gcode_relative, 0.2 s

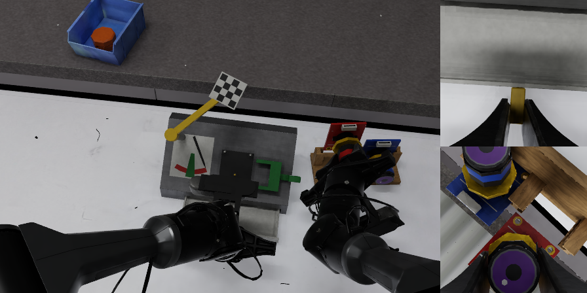R 499 -180 94, 91 -13 -39, -19 70 -69, 34. L 343 3 20, 35 1 -94, 2 -100 0, 10. Camera 18 -46 758, 57 10 -81, 18 -98 0

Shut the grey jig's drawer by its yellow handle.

T1 G91 G1 X0.4 Y0.0 Z0.2 A-0.1 B0.2 C0.1 S0.0
T2 G91 G1 X21.1 Y0.6 Z0.2 A0.0 B0.0 C0.0 S0.5
